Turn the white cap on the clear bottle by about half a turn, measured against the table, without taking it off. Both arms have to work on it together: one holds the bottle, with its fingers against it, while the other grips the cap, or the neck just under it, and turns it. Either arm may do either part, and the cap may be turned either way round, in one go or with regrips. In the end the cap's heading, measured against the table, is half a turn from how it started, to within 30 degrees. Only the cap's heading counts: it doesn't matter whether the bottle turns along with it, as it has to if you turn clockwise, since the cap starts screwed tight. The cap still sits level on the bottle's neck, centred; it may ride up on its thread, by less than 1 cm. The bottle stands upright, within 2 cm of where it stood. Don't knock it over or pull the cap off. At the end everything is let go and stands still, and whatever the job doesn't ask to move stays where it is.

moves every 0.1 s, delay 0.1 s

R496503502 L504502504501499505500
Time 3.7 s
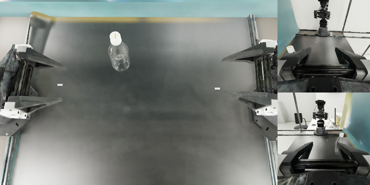C574 R545601288400502508508499600067 L459603285600509498498498400068

R492506504500501500500 L508504507502498510500
R485511507499502500500 L513503513504496516500
R481514509499503501500 L516499516505496518500
R478518511499504501500 L517499518504495520500
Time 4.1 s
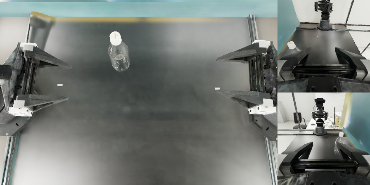C574 R541604289400503509509498600067 L462607287597524501501501400068

R476519514500504501500 L517499519504496521500
R475519515499504501500 L517499520504496521500
R474517516500504501500 L517499520503496521500
R474515516499504502500 L516498521503497521500
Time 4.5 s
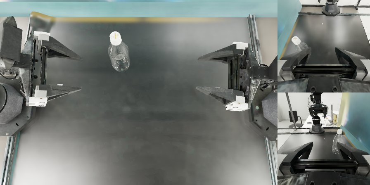C574 R534612294401504514514498599067 L467610294586550507505506400068

R473513516499504503500 L516498521502497521500
R473512517499504504500 L515499523502497521500
R473512518499504503500 L515498522501497521500
R474512519499504503500 L514497524500498521500
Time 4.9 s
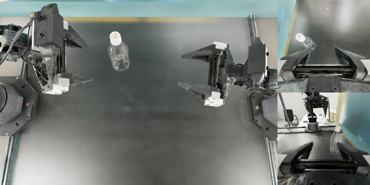C574 R525620300402504518518498598067 L472612301568572511507509401068

R474513519499504503500 L514497524499498521500
R475512519499504504500 L513497526498498521500
R475511520499504504500 L513497525498499520500
R475511521499504503500 L511496526497499520500
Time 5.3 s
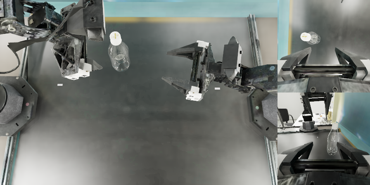C574 R516627306403504523523498597067 L477615309544589511506510401068

R476510521499504503500 L510496525496499519500
R484504514499503503500 L507493517497499512500
R486501513500503504500 L506493515497499510500
R487501512500502504500 L506491514497500509500
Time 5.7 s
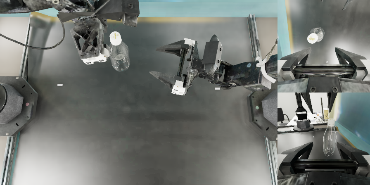C574 R510634312404505527527499596067 L480617316522597507506506400068

R487501513500502504500 L505492514498500509500
R489498512500502503500 L504491513498499506500
R491496508500502503500 L504490511499500505500
R492495507500501503500 L503490510499500504500
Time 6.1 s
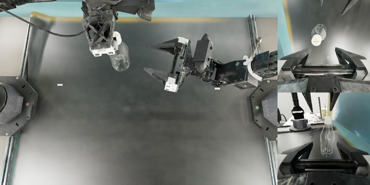C574 R506637316404504529529499596067 L482618320509600504506503400068

R493495506500501503500 L502489510499500503500
R493494506500501503500 L502488508499500502500
R493494506500501504500 L502489508499500503500
R493494506500501504500 L502489508499500503500
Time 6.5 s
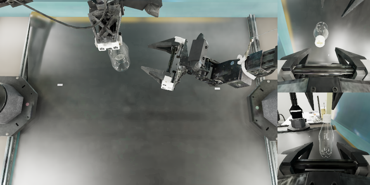C574 R504639318405504530530499595067 L483619323502600501506501400068

R495492505500501503500 L501489506
R497491502 L500487504
R498489501500500503500 L500487502501500497500
R498489501500500503500 L500486501501500496500
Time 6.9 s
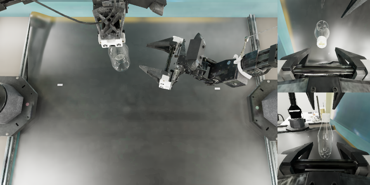C574 R503640319405504531531499595067 L483619324497600500506500400068

R498489501500500503500 L500486501501500496500
R498489501500500503500 L500487501501500497500
R499490501500500503500 L499489501
R499491500 L499491500
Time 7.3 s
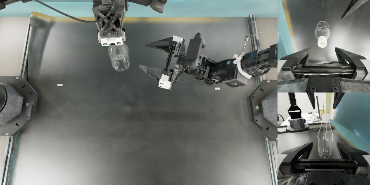C574 R503640319405503531531500595067 L483618325498600500506500400068

R499492500 L499495499
R500494501 L500497499
R500497500
hold
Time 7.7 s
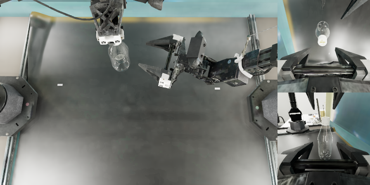C574 R503637319405502531531500595067 L483616325500600500506500400068

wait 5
R486501504 L501507501
R472501509 L501514502
R465503511 L501519502
R474506509 L499518501
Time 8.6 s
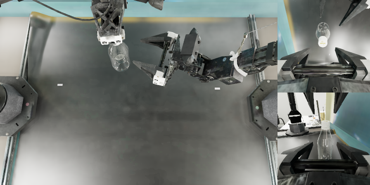C574 R497635321405500531531500595067 L484617325501600501506501400068

R478506508 L498517501
R480506507 L497517500
R481506507 L497517500
R483507507 L497515500
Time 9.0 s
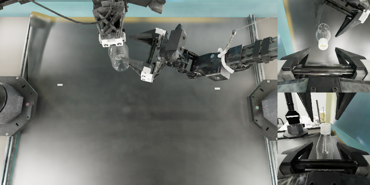C574 R490635324405500531531500595067 L484620326502600501506501400068

R486507506499501499500 L497514500
R488506505 L498513499
R490506504 L498513500
R491506503 L497513500
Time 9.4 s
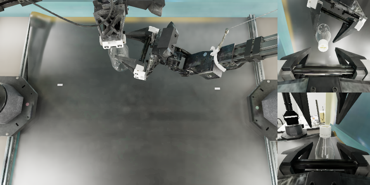C574 R485636325405500531531500595067 L484622326502600501506501400068

R491505503 L497513500
R491504503 L497513500
R494505502 L497512500
R496505501 L497510500
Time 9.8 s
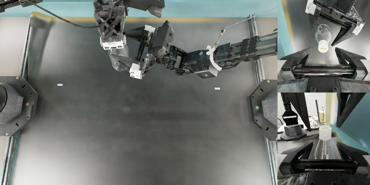C574 R482636326405500531531500595067 L484623326502600501506501400068

R498506501 L497510499
R499505500 L497510499
R498504500 L497510499
R499505500 L498508500
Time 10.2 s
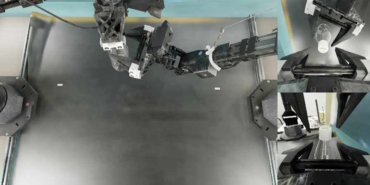C574 R482636326405500531531500595067 L484624326502600501506501400068

R499505500 L499507500
R499502500 L500505500
L500504500
hold
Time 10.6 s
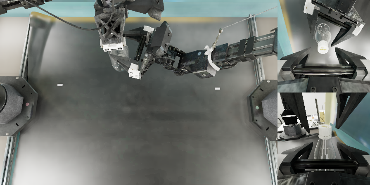C574 R482637327405501531531500595067 L484625325500600501506501400068

hold
hold
hold
hold
R500501500500500500460 L500499500500500500460
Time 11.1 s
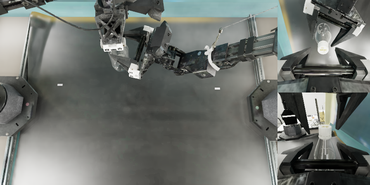C574 R482637327405501531531500595067 L483626326500600501506501400068

R500501499500500499460 L500499500500500500460
R500501500500500499460 L500499500500500499460
R500500499500500500460 L500500500500500500465
R501499500500500500460 L500499500500500500472
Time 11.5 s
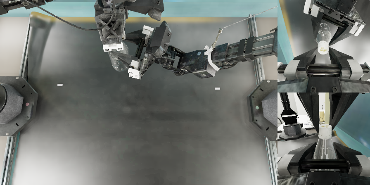C574 R482637327405502531531501595047 L483626326500600501506501400029

R500499500500500500460 L500499499500500500472
L500499500500500499472
L500499500500476500490
L500500500500453500490
L500499500500439500490
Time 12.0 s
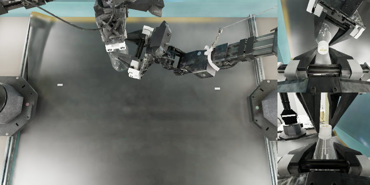C574 R482637327405502531531500595047 L483626325500600501524501403029

L500499500500437500490
L500500500500437500490
L500499500500437500490
L500499501500436500490
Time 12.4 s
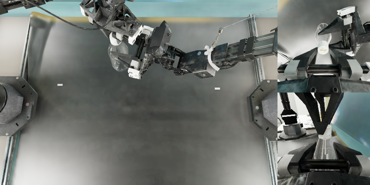C574 R482637327405502531531500595047 L483626324500600501587501451029

L500499501500436500490
L500500500500437500490
L499502501500437501490
L500505500500436502490
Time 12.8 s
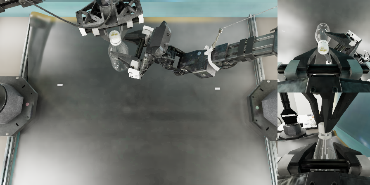C574 R482637327405502531531500595047 L484625323500600501595499531029

L499505500499436502490
L499505500499437501490
L500505500500437501490
L499505500500437502490
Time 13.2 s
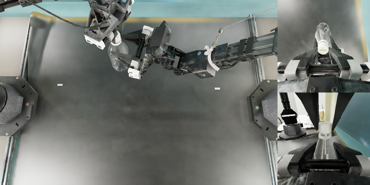C574 R482637327405502531531501595047 L485624323500600500532500595029

L499505499499437502490
L499506499499461502490
L499505499500484501490
L499505499500497502490
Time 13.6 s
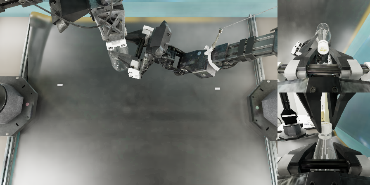C574 R482637327405502532532501595047 L485625324500600500479500598029

L499503499
L499502498
L499501499
L499501499
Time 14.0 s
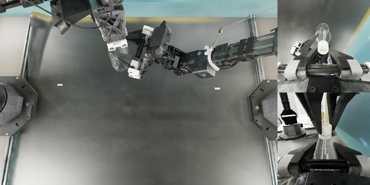C574 R482637327405502532532501595047 L485625324500600500477500597029

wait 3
R500500500500500500517 L500501500500500500518
R500499500500500500517 L499501500500500500518
R500500500500500500515 L500500500500500500515
hold
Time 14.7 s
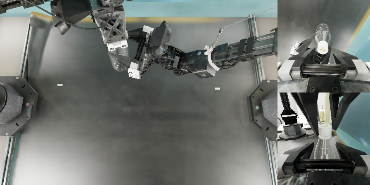C574 R482637327405502531531500595061 L485626324499600500477500597044

hold
hold
hold
R512487497500500500505 L500488501500500499522
R524476492500500500505 L501477500500500499522
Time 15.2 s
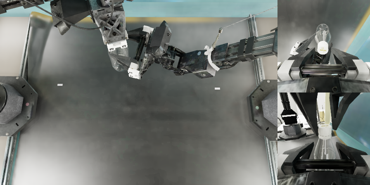C574 R483637326405502531531500595064 L485626324498600500477500597054

R535460489 L501461500500500499513
R541453487 L502452500
R529469491 L502464501
R513488496 L502481501
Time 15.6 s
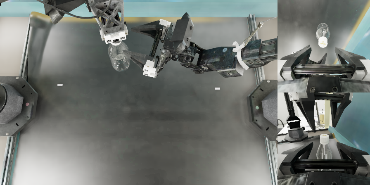C574 R494623323405501532532501595066 L485615324498600500477500597067

R503503499 L502492501
R500504499 L502495500
R500503499 L502495500
R500503499 L502497501
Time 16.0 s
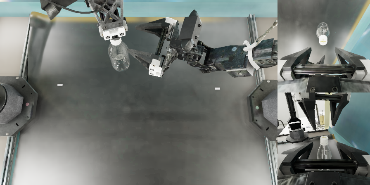C574 R496621323405501532532501595066 L485612324498600500477500597067

R500502499 L501498500
hold
hold
hold
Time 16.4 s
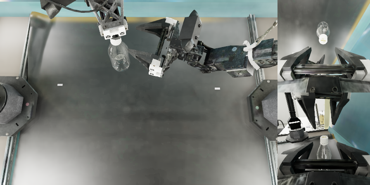C574 R496622323405501532532501595066 L485612324499600500477500597067

hold
hold
hold
hold
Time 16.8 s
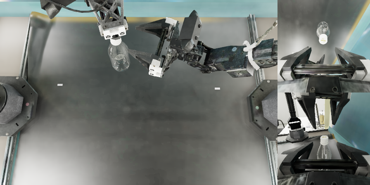C574 R496622322405501532532501595066 L485612324499600500477500597067

hold
hold
hold
hold
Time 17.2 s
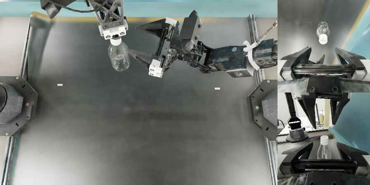C574 R496622322405501532532501595066 L485612324499600500477500597067

hold
hold
hold
hold
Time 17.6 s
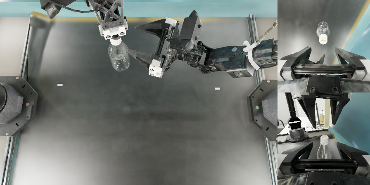C574 R496622322405501532532501595066 L485612324499600500477500597067

done
